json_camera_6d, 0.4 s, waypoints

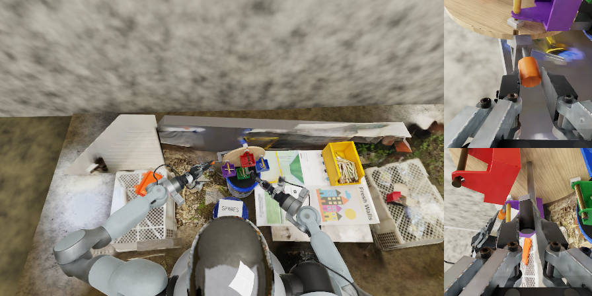R 144 129 1110, -69 -51 51, 36 37 86, 14. L -51 72 1160, 79 -48 38, -10 51 85, 20. Camera 1267, -2 -44 -90
{"right": {"position": [0.144, 0.129, 1.110], "rotation": [0.627, -0.776, 0.067, 0.361, 0.366, 0.858], "gripper": 0.014}, "left": {"position": [-0.051, 0.072, 1.160], "rotation": [0.607, 0.709, -0.360, -0.097, 0.515, 0.852], "gripper": 0.020}}

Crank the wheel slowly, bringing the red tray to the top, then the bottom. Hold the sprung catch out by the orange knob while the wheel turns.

{"right": {"position": [0.136, 0.128, 1.103], "rotation": [0.626, -0.777, 0.067, 0.358, 0.363, 0.860], "gripper": 0.006}, "left": {"position": [-0.051, 0.071, 1.160], "rotation": [0.607, 0.711, -0.354, -0.103, 0.513, 0.852], "gripper": 0.007}}
